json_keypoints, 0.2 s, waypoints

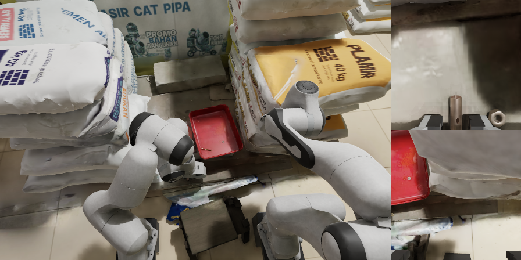R 332 -319 423, 1 2 -100, 2 -100 -2, 78. L 290 84 24, 0 0 -100, -4 -100 0, 21. Camera -152 43 1302, 50 -1 -87, -5 -100 -2
{"right": {"points": [330.9, -320.9, 542.6, 331.2, -269.9, 423.5, 332.8, -367.5, 421.7]}, "left": {"points": [289.5, 84.0, 143.6, 288.8, 63.3, 23.6, 290.6, 104.2, 23.5]}}

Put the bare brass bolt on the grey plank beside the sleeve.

{"left": {"points": [290.3, 84.2, 194.6, 289.7, 63.4, 74.6, 291.5, 104.4, 74.5]}}
